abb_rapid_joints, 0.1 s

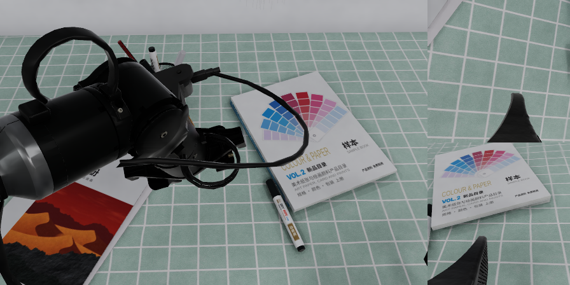R joints 5 1 1 9 21 -2, 161 -290 133, 92 11 -37, 8 -99 -10, 100. L joints -48 86 -72 11 53 -58, 289 49 168, 36 -21 -91, 12 -96 27, 57. Camera 17 39 569, 61 -2 -79, -4 -100 0
T_ROB_R: MoveAbsJ [5.1,0.7,1.3,9.2,20.6,-2.0], vmax, fine, tool0;
T_ROB_R: g_MoveTo 99.8;
T_ROB_L: MoveAbsJ [-48.2,85.7,-72.4,11.1,53.1,-58.2], vmax, fine, tool0;
T_ROB_L: g_MoveTo 56.8;

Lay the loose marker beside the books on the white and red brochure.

T_ROB_L: MoveAbsJ [-55.8,100.5,-85.2,14.6,59.2,-69.5], vmax, fine, tool0;
T_ROB_L: g_MoveTo 50.7;
